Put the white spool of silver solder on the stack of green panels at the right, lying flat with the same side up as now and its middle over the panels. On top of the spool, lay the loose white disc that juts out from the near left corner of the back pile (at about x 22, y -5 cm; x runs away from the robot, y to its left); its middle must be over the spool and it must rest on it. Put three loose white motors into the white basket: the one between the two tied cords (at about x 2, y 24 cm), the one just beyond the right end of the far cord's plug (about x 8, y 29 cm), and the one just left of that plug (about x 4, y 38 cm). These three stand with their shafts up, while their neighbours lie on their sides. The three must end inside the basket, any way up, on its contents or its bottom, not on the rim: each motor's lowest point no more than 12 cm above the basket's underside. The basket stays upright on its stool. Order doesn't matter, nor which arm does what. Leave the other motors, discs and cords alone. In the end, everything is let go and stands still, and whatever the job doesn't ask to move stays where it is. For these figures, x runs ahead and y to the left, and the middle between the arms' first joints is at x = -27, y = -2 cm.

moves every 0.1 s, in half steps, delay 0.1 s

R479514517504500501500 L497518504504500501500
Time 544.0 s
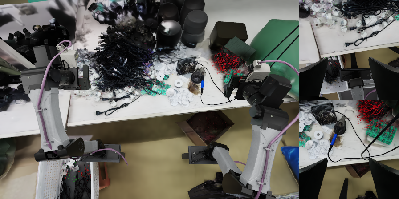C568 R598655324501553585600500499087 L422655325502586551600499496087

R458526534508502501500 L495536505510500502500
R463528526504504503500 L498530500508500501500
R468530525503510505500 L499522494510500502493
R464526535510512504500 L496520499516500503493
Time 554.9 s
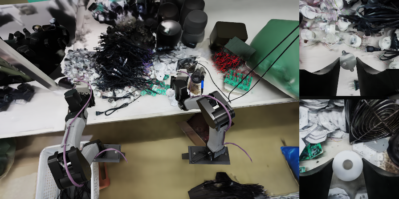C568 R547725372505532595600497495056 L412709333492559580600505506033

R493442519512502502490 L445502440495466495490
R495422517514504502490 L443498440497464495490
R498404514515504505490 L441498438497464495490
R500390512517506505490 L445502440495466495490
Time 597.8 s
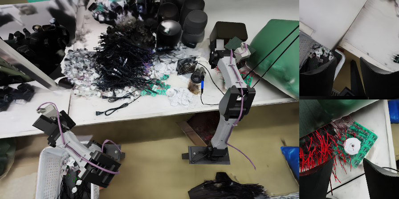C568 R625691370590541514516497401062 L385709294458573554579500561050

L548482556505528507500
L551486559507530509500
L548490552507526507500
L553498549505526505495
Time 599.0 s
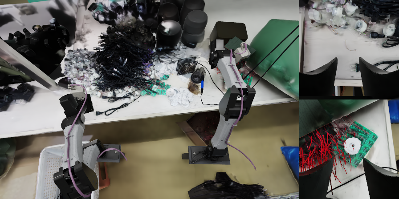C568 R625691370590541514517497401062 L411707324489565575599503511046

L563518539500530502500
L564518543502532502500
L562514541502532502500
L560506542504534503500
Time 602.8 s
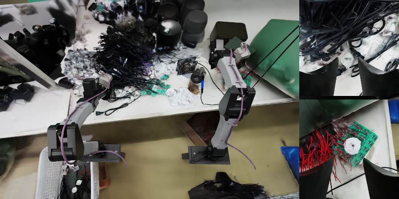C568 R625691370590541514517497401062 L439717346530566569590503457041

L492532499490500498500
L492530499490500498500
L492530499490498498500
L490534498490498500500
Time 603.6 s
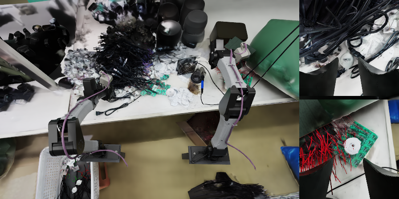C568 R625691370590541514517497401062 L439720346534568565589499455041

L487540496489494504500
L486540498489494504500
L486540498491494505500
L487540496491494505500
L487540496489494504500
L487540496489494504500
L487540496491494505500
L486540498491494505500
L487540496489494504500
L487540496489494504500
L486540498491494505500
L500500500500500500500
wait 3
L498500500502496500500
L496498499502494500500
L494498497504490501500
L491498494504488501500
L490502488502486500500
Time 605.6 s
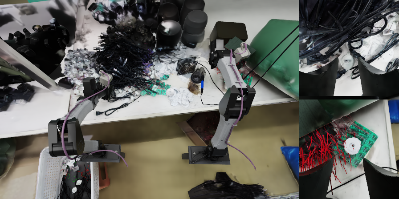C568 R625691370590541514517497401062 L439718347533566567590501455041

L489514480500484500500
L489518478498484500500
L487520478496484499500
L487518480498484500500
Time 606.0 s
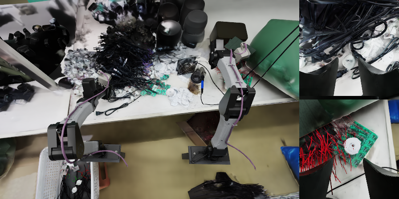C568 R625691370590541514517497401062 L438716347530563571592502460041

L487516480498484500500
L489520478496486501500
L491520480494490501500
L493522483494492501500
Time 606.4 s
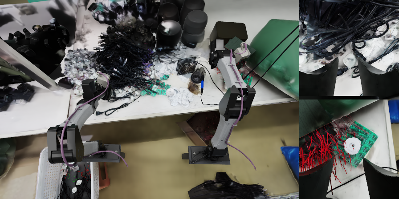C568 R625691370590541514517497401062 L437715346527562574593503464041

L493522483494494501500
L495522483494494501500
L495522483494494501500
L496518487496494499500
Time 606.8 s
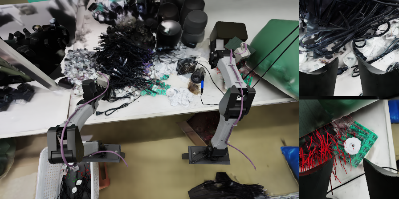C568 R625691370590541514517497401062 L437716346525563573594503465041

L497510493
L498504498
hold
hold
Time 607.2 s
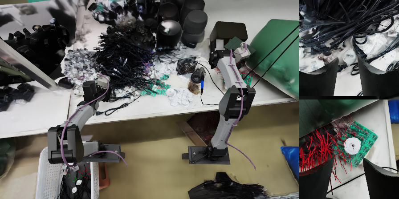C568 R625691370590541514517497401062 L436718344524564573594502467041

hold
L500510500496502501500
L500520500494502501500
L500520500494502501500
L502526500492502501500
L502528502490502500500
L502528502490502500500
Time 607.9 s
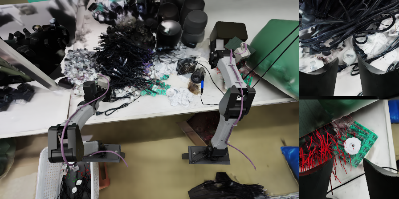C568 R625691370590541514517497401062 L436719344524565572595501467041

L501526504490502500500
L501522506492502501500
L503522509492502501500
L502516511494502501500
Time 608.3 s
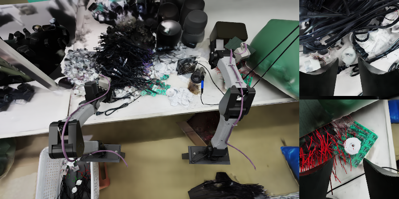C568 R625691370590541514517497401062 L436723343524568569594500467041

L502508512
L500502514
L500498514
L500498514
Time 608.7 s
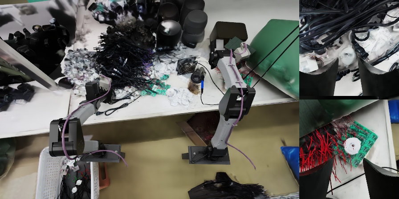C568 R625691370590541514517497401062 L437725343524570567594499467041

L500498514
L500498512
L501498508
L503498507
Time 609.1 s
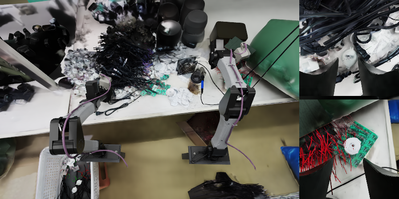C568 R625691370590541514517497401062 L436725344523570567595499468041

L503498505
L504498503
L504498503
L504498503
L504498501
L504498501
L504498501
L504498501
L504498501
L504498501
L504498503
L505498505
L505498505502502498460
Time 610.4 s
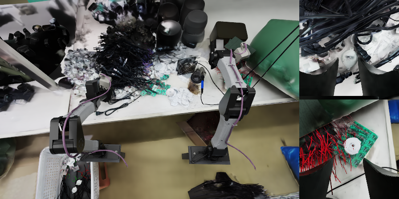C568 R625691370590541514517497401062 L436725344523571567594500467041

L503498505502502498460
L500500502500500500467
L500500502500500500467
L500500502500500500467
L500484500506500499490
L498468500512500500490
L499442496520500499490
L497418493529500499490
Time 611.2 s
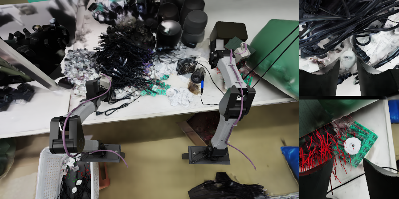C568 R625691370590541514517497401062 L437724345525569568594500466035

L494418487530498501490
L491436478524496502490
L486482471508494501490
L484510473498492502490
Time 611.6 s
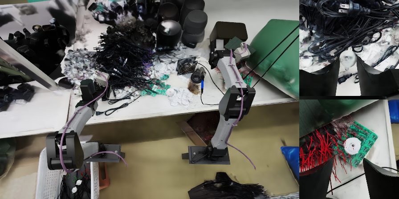C568 R625691370590541514517497401062 L438708347528554579593505464035

L486522473493492503490
L486524475493492503490
L484524475493492503490
L482522475493492503490
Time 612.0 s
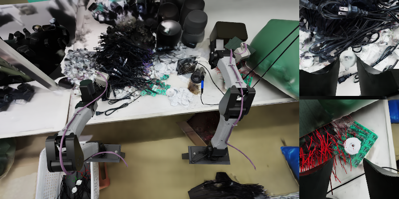C568 R625691370590541514517497401062 L439707347528554580593505463035

L485516481495492503490
L485508490497492504490
L487506494497494504490
L490506496
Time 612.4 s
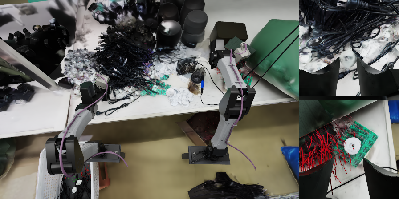C568 R625691370590541514517497401062 L438709344527555579593506465035

L494504499
hold
hold
hold
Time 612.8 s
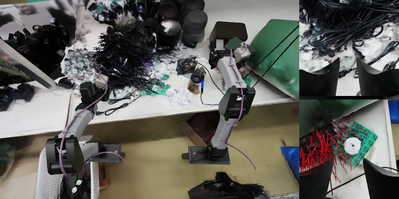C568 R625691370590541514517497401062 L437709344525556579594506466035

hold
L479500480498488500490
L458502461496478499490
L440498446494468499490
L436494447496464499490
L443496454496466499490
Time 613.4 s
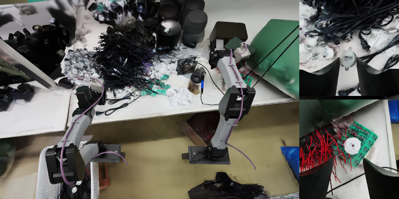C568 R625691370590541514517497401062 L430710337515559580597505477035

L443500454496466499490
L439502450494464499490
L443502452496466497490
L443498454496466497490
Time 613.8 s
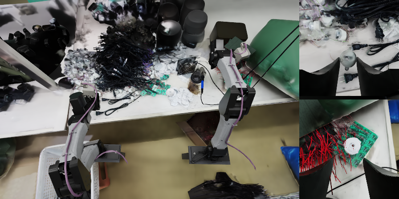C568 R625691370590541514517497401062 L420710328500561579600505496035

L439500450494466497490
L445502453494468497490
L445502453496468497490
L444502448496468497490
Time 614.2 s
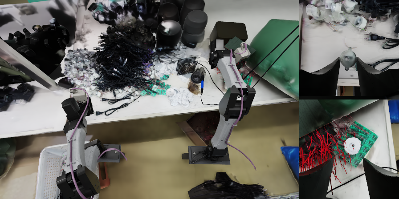C568 R625691370590541514517497401062 L410710319486564576599504516035

L447502453496470497490
L447502453497470495490
L446502449495470495490
L451500454495474495490
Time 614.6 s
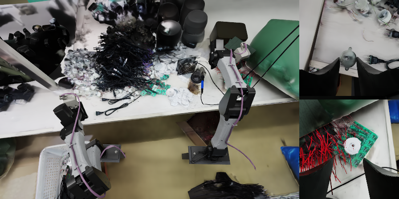C568 R625691370590541514517497401062 L399711309471566569593503536035

L450498457499476496490
L448494457500476498490
L453492462500480498490
L454496460499478496490
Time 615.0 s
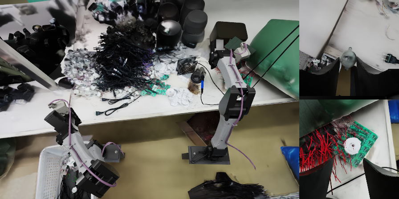C568 R625691370590541514517497401062 L390712299460569559584502555035

L450498457501476496490
L453496462500480498490
L453498462500478498490
L450502457502476498490
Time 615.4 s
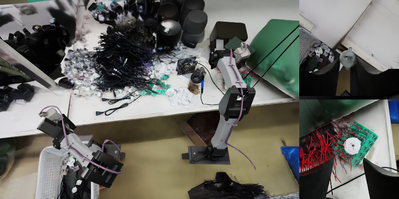C568 R625691370590541514517497401062 L382714289452572550572501569035

L452500462502478500490
L452504460502478500490
L450512455502476500490
L456514458502478500490
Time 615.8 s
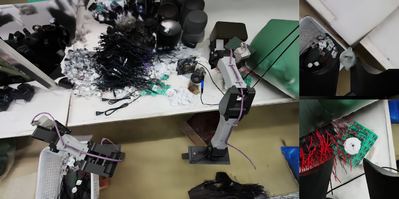C568 R625691370590541514517497401062 L375717280445574539559500581035

L463524455502478498490
L466534448501474496490
L472538451501476494490
L474542449501474494490
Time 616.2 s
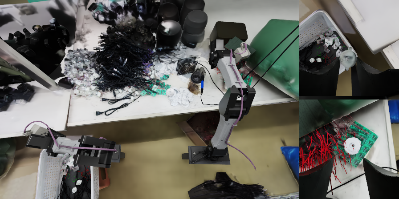C568 R625691370590541514517497401062 L368720271439573530544500590035

L470544445501472496490
L474546445501470494490
L479550444501470494490
L479554440501468494490
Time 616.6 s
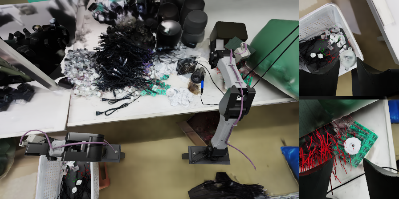C568 R625691370590541514517497401062 L362727261436574520529500596035

L481556440501468494490
L486558439501466494490
L486560439501466494490
L486560439501466494490
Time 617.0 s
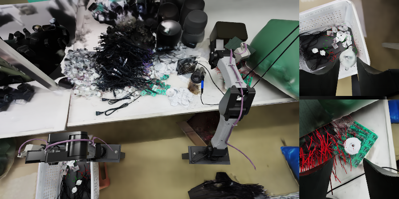C568 R625691370590541514517497401062 L358735251433574508511500599035

L488564439503466494490
L486564439503466494490
L486566439503466494490
L488544460501476496490
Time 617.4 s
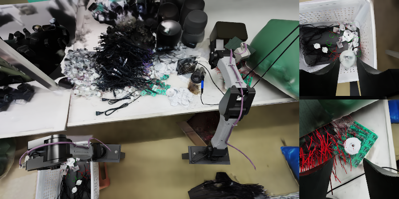C568 R625691370590541514517497401062 L356746241435576496493499600035

L478538458500476500490
L465540452499474506490
L465558442499470504490
L477550456500476500490
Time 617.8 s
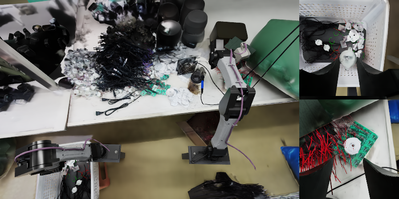C568 R625691370590541514517497401062 L355754234436576488480499598035

L478552458500476500490
L473556453497474504490
L474570447497470504490
L484560461500476500490
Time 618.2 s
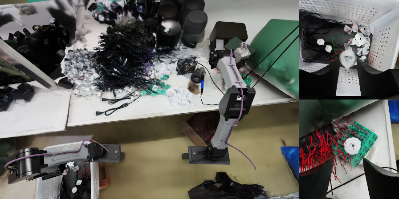C568 R625691370590541514517497401062 L352763227438576480468499595035

L486562463500478500490
L482566463499478504490
L482580461497476504490
L493566470500480500490
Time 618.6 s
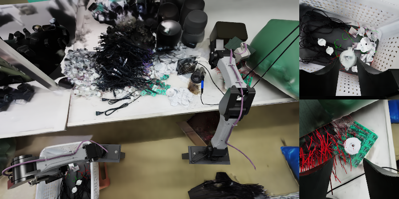C568 R625691370590541514517497401062 L351774222441576473457499590035

L496568475500480502490
L490570472497480506490
L494588475497480504490
L503574482498484500490
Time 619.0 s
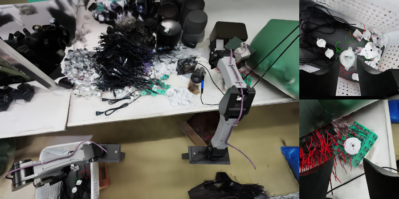C568 R625691370590541514517497401062 L350785218443575467449499586035

L503572482498484500490
L497574479497484504490
L498588477497482504490
L507574485498486502490
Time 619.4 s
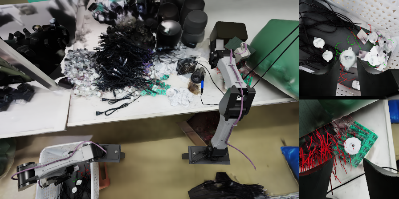C568 R625691370590541514517497401062 L350797215445575462443499582035

L507572485498486502490
L501570484497486504490
L501572484497486504490
L508564487498486502490
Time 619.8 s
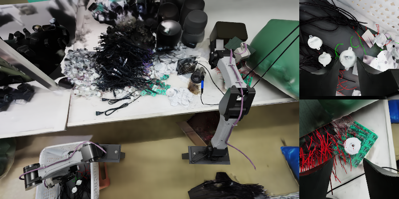C568 R625691370590541514517497401062 L350809213447574459438500579035

L506548489498488502490
L504540490498490502490
L502536490498492502490
L505536493498492502490
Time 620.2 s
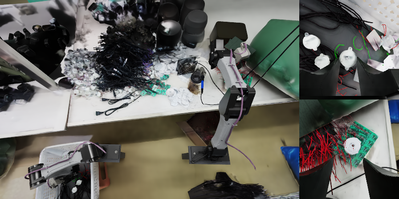C568 R625691370590541514517497401062 L350816212448574456435500576035

L509534495498492500490
L511532496498494500490
L509530495498494500490
L509530497
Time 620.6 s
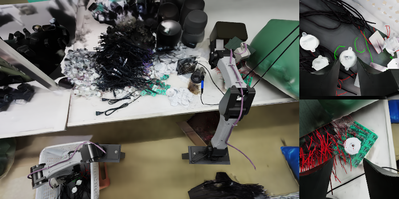C568 R625691370590541514517497401062 L350819211449573455433500574035

L509528497
L509522497
L510518500
L510514500
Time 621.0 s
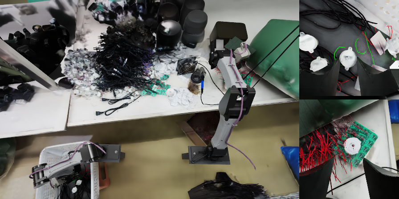C568 R625691370590541514517497401062 L350821211449573454433500574035

L510514500
L510516500
L510516500
L508512501500496500516
L504506499500496500516
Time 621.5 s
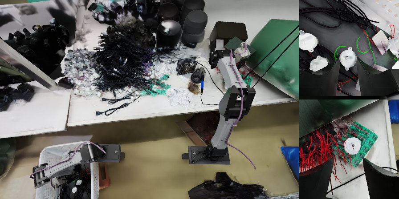C568 R625691370590541514517497401062 L351822211450573454432500573035

L500502500500498500514
hold
hold
hold
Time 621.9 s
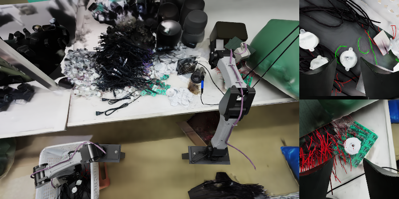C568 R625691370590541514517497401062 L352823211450573453431500572050

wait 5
L499466504
L499432508
L492386511
L469350505497500508500
L455332505494500511500
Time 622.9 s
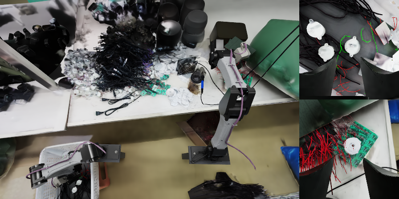C568 R625691370590541514517497401062 L356815213454576454431502572050

L458332507494500511500
L474340512497500508500
L480342513497500508500
L478340513496500510500
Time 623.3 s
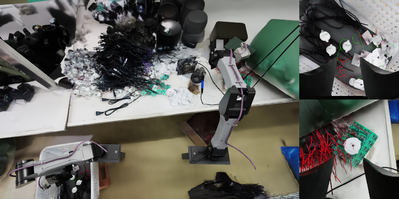C568 R625691370590541514517497401062 L353790215453575454431502572050

L476338512496500510500
L475338514496500510500
L477338515496498512500
L480352513496498513500
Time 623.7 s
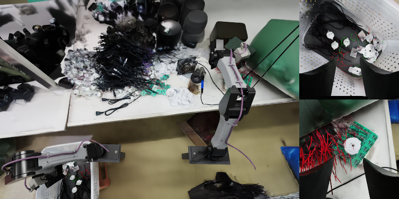C568 R625691370590541514517497401062 L352766218454576454431503573050

L484368512496498512500
L491416509496500510500
L489454504496500510500
L493480503
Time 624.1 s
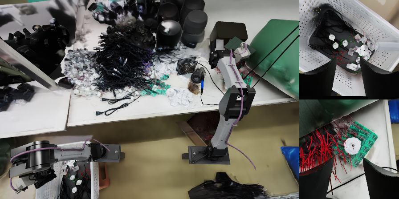C568 R625691370590541514517497401062 L350748219452574453431501572050

L497486504
L497486504
L497486504
L498486502
L500490502
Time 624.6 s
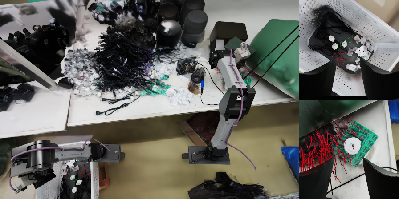C568 R625691370590541514517497401062 L349747220451573452431501572050

L502496500
hold
hold
hold
